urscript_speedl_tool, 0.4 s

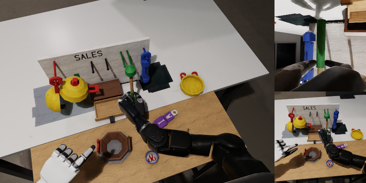R -19 752 432, 14 32 94, -99 6 13, 14, tips -31 90 169, -32 130 175, -32 98 117, -52 101 114, -69 103 109. L -126 617 171, 67 15 72, 28 -96 -7, 44, tips -7 80 174, -7 142 186, 6 98 122, 25 101 123, 44 103 122. Camera 862, 0 87 50, 100 0 0

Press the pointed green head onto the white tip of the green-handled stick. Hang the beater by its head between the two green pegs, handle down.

speedl(in_tool([-0.002, 0.009, 0.019, 0.02, 0.01, 0.00]), a=5) # right
rq_move(255) # right
set_thumb([0.000, 0.000, 0.000]) # right
set_index([0.000, 0.000, 0.000]) # right
set_middle([0.000, 0.000, 0.000]) # right
set_ring([0.000, 0.000, 0.000]) # right
set_little([0.000, 0.000, 0.000]) # right
speedl(in_tool([0.000, 0.000, 0.000, 0.02, -0.01, 0.00]), a=5) # left
rq_move(146) # left
set_thumb([0.000, 0.000, 0.000]) # left
set_index([0.000, 0.000, 0.000]) # left
set_middle([0.000, 0.000, 0.000]) # left
set_ring([0.000, 0.000, 0.000]) # left
set_little([0.000, 0.000, 0.000]) # left
